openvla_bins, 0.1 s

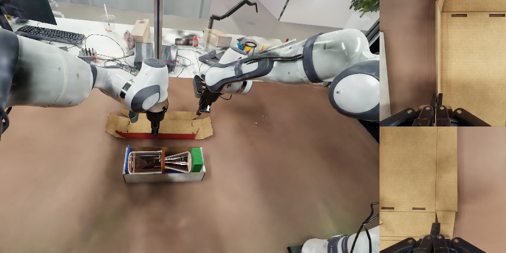R 46 -69 938, -39 61 69, -9 -77 63, 0. L -152 32 832, -13 65 75, -8 -76 64, 4. Camera 717, 13 -63 -76

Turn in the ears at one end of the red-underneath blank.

132 127 131 128 128 128 0 128 128 128 128 128 128 0
